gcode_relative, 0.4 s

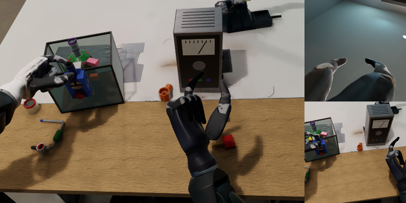R 430 -155 261, 77 -38 52, 45 89 -1, 37, tips -19 73 181, -21 133 190, -26 87 129, -44 91 126, -64 96 121. L 489 179 209, 39 -89 -23, 92 40 3, 19, tips 10 99 157, 9 150 162, 19 114 109, 37 109 105, 54 114 103. Camera 12 -189 710, 60 23 -76, 19 -97 -14

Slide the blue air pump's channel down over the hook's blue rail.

T1 G91 G1 X0.0 Y0.0 Z0.0 A0.0 B0.0 C0.0 S40.3
T2 G91 G1 X7.3 Y8.5 Z-2.4 A-0.7 B2.0 C1.8 S0.0
